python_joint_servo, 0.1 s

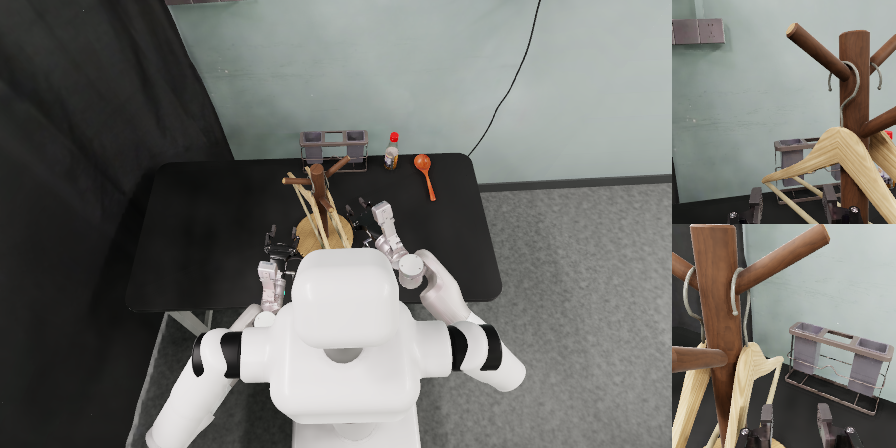R joints 0 32 -30 -130 26 26 -13, 442 -50 252, 86 49 -12, 50 -87 5, 36. L joints 30 34 24 -125 -5 -15 31, 379 157 235, 97 -15 19, -15 -99 -1, 51. Camera -170 4 1216, 50 1 -87, -3 -100 -2
right.servo_j([-0.002, 0.564, -0.519, -2.263, 0.451, 0.451, -0.229])
right.gripper.move(0.036)
left.servo_j([0.520, 0.596, 0.422, -2.184, -0.093, -0.269, 0.535])
left.gripper.move(0.051)

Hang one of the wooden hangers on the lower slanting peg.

right.servo_j([-0.009, 0.482, -0.642, -2.300, 0.368, 0.504, -0.326])
left.servo_j([0.520, 0.592, 0.424, -2.183, -0.089, -0.271, 0.538])
left.gripper.move(0.050)
